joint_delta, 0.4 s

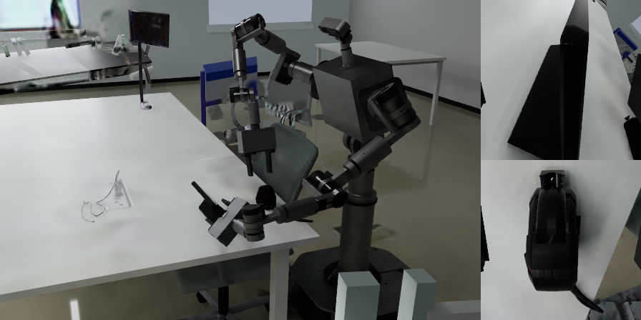R joints 47 88 -50 -85 146 28 152, 298 -39 119, -2 26 -97, -100 -10 -1, 72. L joints 16 75 -122 -29 -69 92 52, 551 220 102, 5 -98 -20, -74 -17 65, 72. Camera 1007 1673 840, -32 -88 -34, -94 34 0

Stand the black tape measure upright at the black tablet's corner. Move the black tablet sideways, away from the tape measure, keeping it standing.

R463524504548499513491500 L511517501456496503478500
